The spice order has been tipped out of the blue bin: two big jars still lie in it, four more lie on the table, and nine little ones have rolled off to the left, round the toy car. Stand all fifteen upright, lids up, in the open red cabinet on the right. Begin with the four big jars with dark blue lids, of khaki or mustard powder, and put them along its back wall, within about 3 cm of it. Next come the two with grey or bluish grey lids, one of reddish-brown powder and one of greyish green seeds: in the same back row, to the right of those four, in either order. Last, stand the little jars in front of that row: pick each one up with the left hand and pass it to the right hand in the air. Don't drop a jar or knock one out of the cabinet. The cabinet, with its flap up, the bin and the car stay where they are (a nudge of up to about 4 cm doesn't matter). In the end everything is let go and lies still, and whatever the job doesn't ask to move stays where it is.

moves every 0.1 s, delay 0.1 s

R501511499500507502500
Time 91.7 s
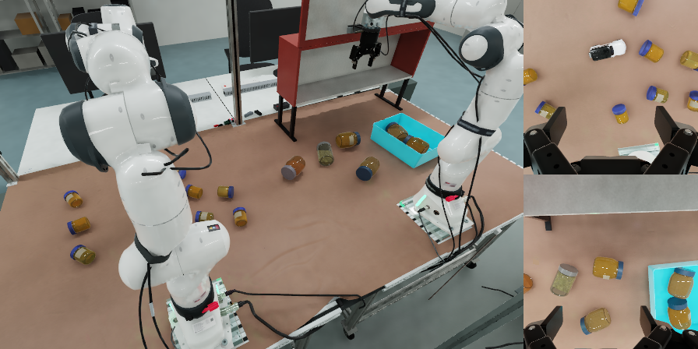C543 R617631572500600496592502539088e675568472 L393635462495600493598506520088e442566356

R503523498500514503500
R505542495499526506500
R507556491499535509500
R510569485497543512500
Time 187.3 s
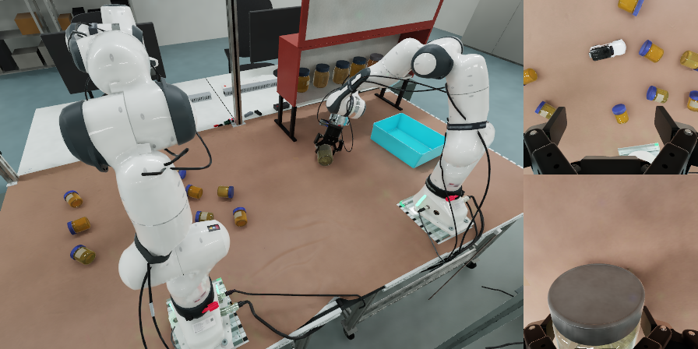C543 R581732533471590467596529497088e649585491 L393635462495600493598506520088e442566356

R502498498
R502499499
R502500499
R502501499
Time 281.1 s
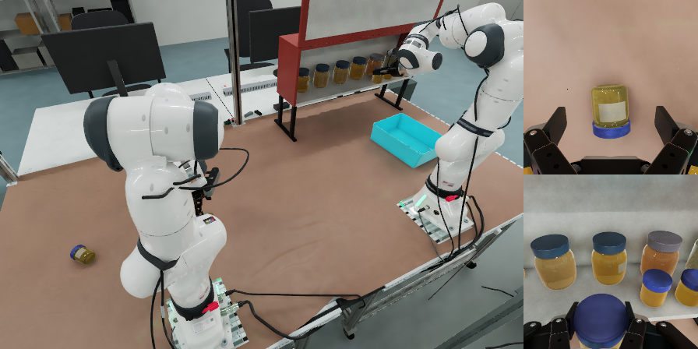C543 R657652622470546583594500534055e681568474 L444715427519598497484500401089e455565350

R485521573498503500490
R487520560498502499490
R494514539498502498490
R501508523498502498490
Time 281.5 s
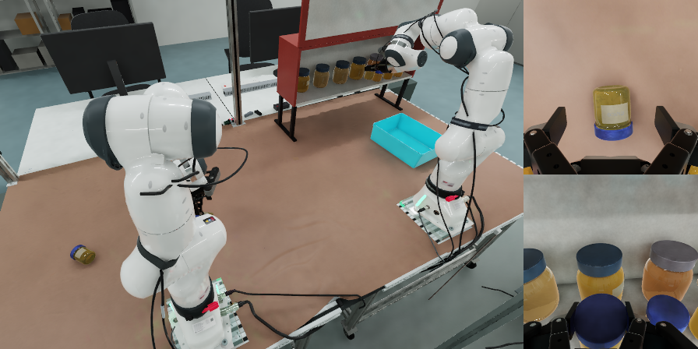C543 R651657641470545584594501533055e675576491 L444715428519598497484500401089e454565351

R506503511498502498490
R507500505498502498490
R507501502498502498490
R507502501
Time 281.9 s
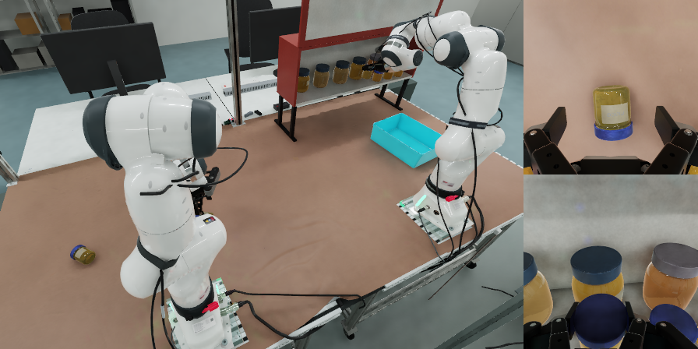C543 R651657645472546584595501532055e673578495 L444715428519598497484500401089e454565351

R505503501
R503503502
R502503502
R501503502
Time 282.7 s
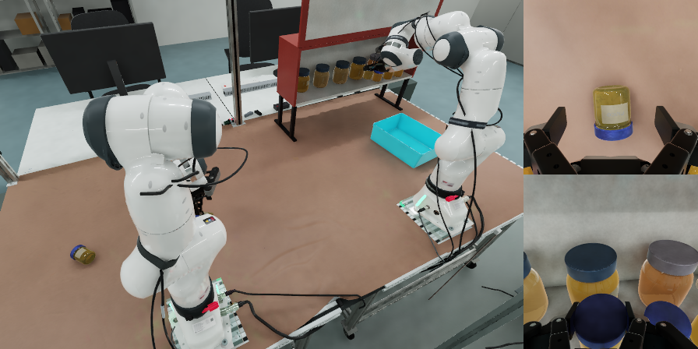C543 R652658646473547584595500531055e673579495 L444715428519598497484500401089e454565351

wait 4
R500505501
R499510502
R499515502
R499518503
R499517503
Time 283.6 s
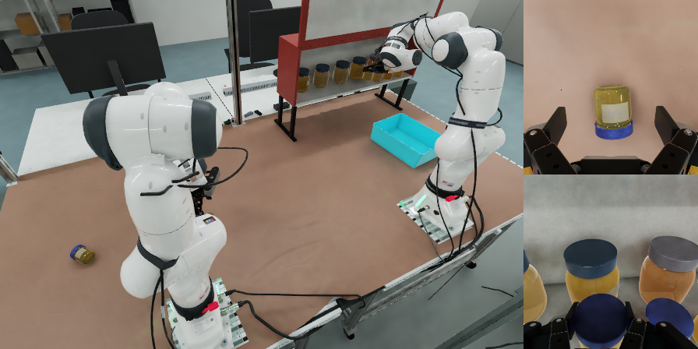C543 R652661645473548583595500531055e673579496 L444715428519598497484500401089e454565351

R499514503
R499510503
R499507503
R499502503503499501490
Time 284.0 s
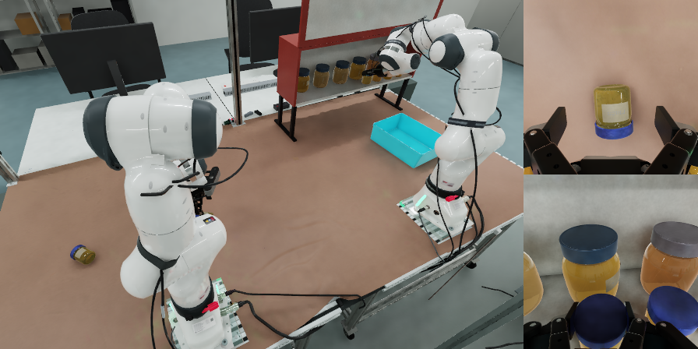C543 R652666646473549583595500531055e672581498 L444715428519598497484500401089e454565351

R499502502
R499502501
R499502501
R499502501
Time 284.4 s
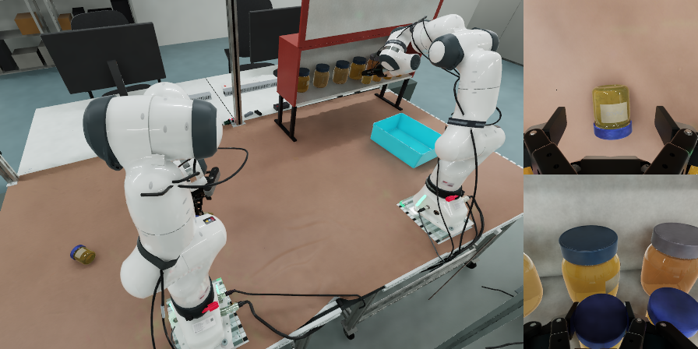C543 R652666646473548583595500531055e672581498 L444715428519598497484500401089e454565351

R499502500
R500502499501500500515
R500502499500500500515
R500502498500500500515
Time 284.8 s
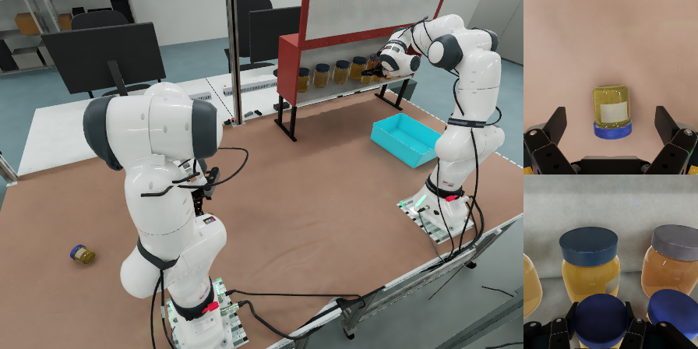C543 R652666647472547584595500532058e672581498 L444715428519598497484500401089e454565351

R500502498499500500512
hold
hold
hold
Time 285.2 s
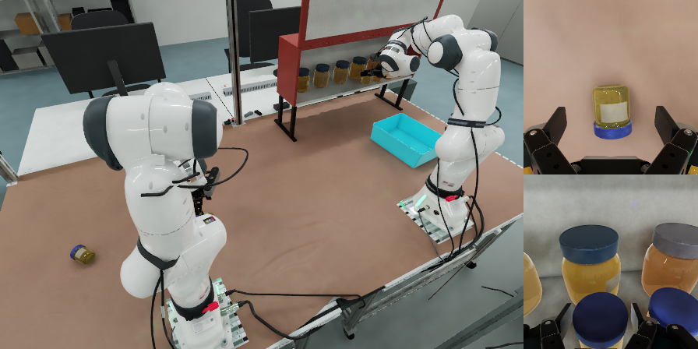C543 R652667646472547584595500532070e672581498 L444715428519598497484500401089e454565351

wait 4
R502497494
R503494489
R507488477
R511480466
R499476449499496499518
R485474435498492498518
R462478424497486496518
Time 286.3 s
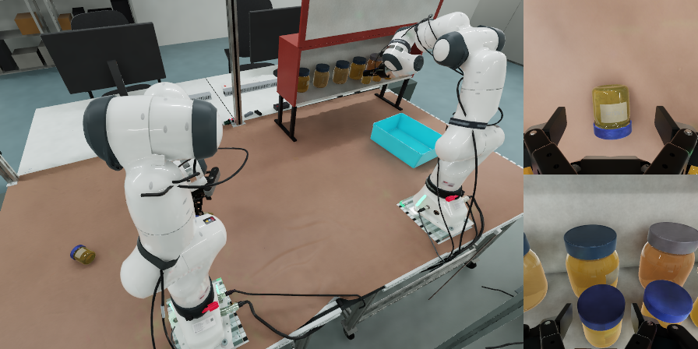C543 R653664640472548583595500532077e673577493 L444715428519598497484500401089e454565351

R444483418495482495500
R433488416495479495500
R430492418495478496500
R432493420496478496500
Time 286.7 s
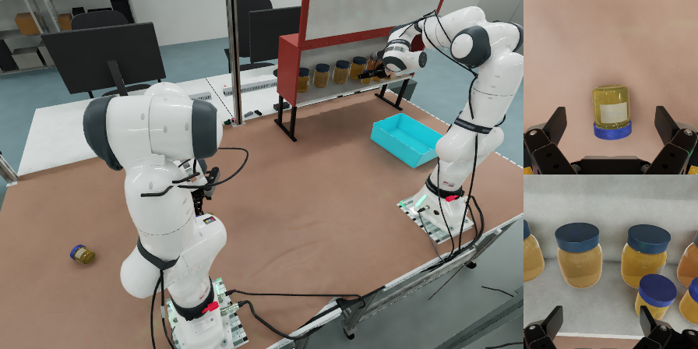C543 R634659617458553574586497551088e676569477 L444715428519598497484500401089e454565351

R435493422496478497500
R435491423497477498500
R435490423497477499500
R436488423497476499500
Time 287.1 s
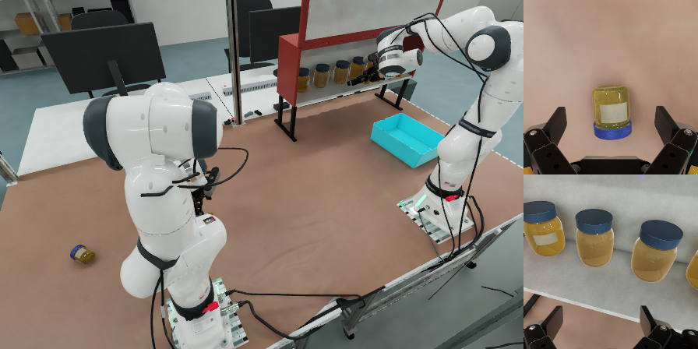C543 R615658599447558562574496567088e678566467 L444715428519598497484500401089e454565351

R436487424497476499500
R437486424498476500500
R437485425498477501500
R438484425498477501500
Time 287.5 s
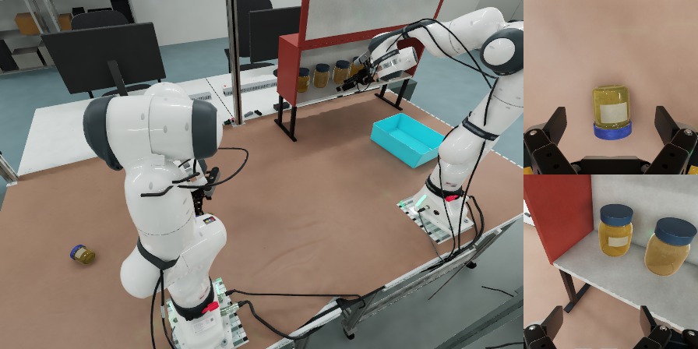C543 R591655575433560543553498585088e680565458 L444715428519598497484500401089e454565351

R439484426498477501500
R439483427499476502500
R439483427499476502500
R440483428499476503500
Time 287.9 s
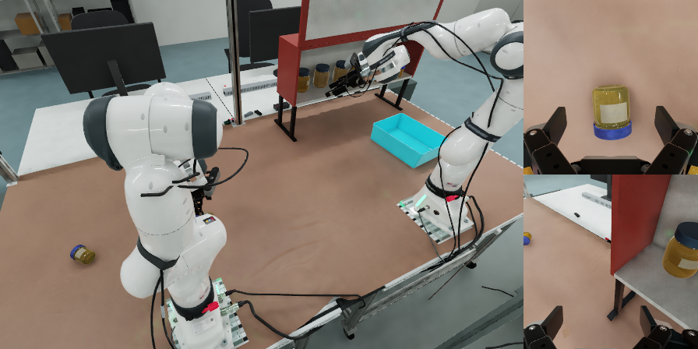C543 R573652556424559527533500594088e681564453 L444715428519598497484500401089e454565351

R440482429499476504500
R438480430500476505500
R437479432501476506500
R434481434502476507500
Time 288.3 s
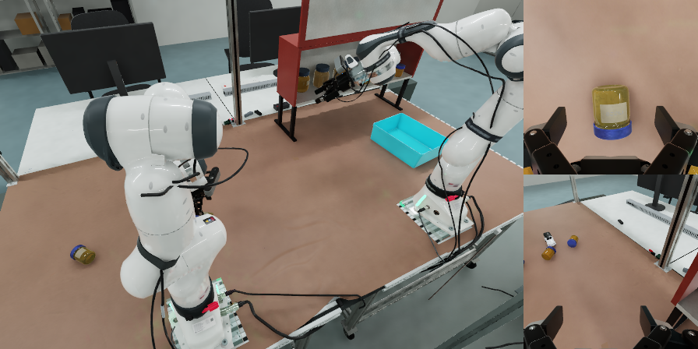C543 R555648534418557506509504599088e680564452 L444715428519598497484500401089e454565351

R431484437502477508500
R430489446502480509500
R429492454501484509500
R435496468500489508500
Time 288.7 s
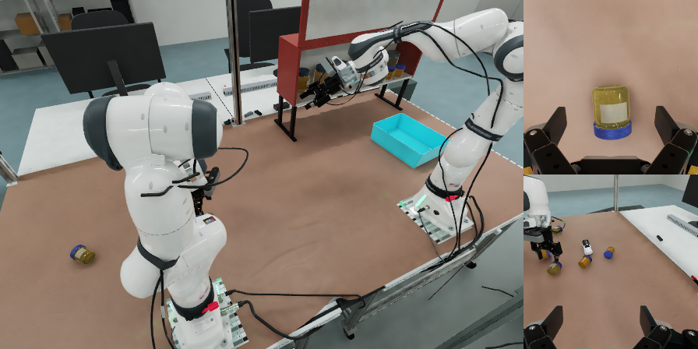C543 R538644512416553488486501599088e677565453 L444715428519598497484500401089e454565351

R441498478500493507500
R458498491500496506500
R472497501500499505500
R483496505500501504500
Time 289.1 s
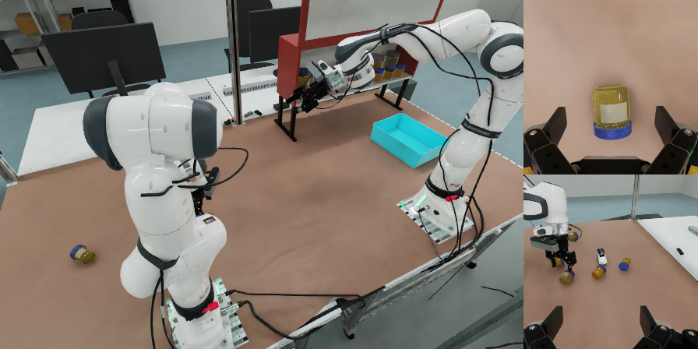C543 R524644504416550479477501597088e670566458 L444715428519598497484500401089e454565351

R488494506500501504500
R490494505501501503500
R491494505501501503500
R492496504500501503500
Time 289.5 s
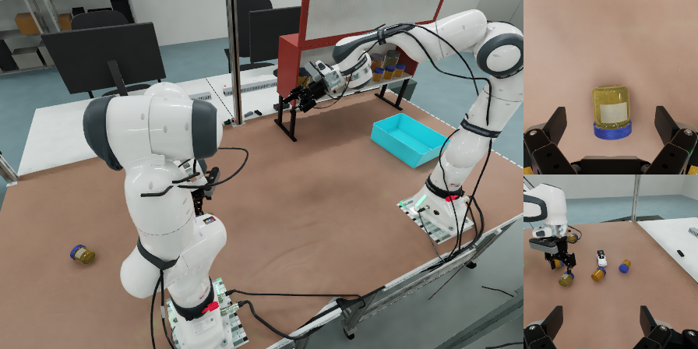C543 R522643504415548480477501597088e668567459 L444715428519598497484500401089e454565351

R493499503
R496501501
R498502500
hold
